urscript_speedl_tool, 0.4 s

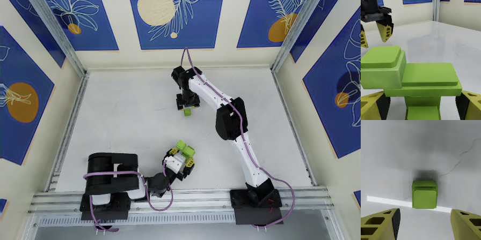R 26 797 543, -1 100 9, 98 -1 18, 49. L 10 760 280, 58 13 81, 81 1 -58, 63. Camera 851, -1 86 51, 100 1 0

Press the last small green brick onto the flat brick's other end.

speedl(in_tool([0.005, 0.002, 0.050, -0.01, -0.21, 0.02]), a=5) # right
rq_move(119) # right
speedl(in_tool([0.000, 0.000, 0.000, 0.00, 0.00, 0.00]), a=5) # left
rq_move(104) # left
